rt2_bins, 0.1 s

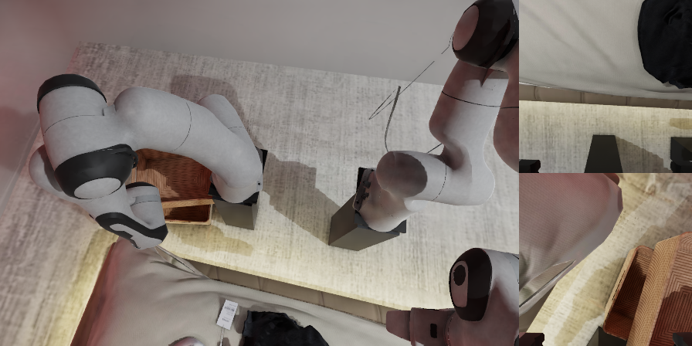R 184 -539 426, -7 6 -100, -85 -52 3, 78. L 327 253 777, 0 0 -100, 2 -100 0, 78. Camera 319 -104 1493, -34 -7 -94, -20 98 0

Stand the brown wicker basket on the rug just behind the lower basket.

0 111 132 117 128 130 119 0 128 128 128 128 128 128 0
